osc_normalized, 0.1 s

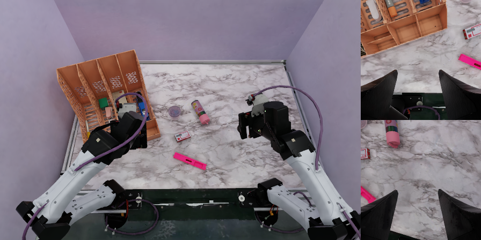R 245 -220 202, 72 24 -65, 32 -95 0, 67. L 191 219 202, 65 1 -76, 2 -100 1, 69. Camera -146 58 961, 48 -2 -88, -2 -100 2

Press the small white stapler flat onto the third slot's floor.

[0.000, 0.000, 0.000, 0.000, 0.000, 0.000, -0.56, 0.000, 0.000, 0.000, 0.000, 0.000, 0.000, -0.59]
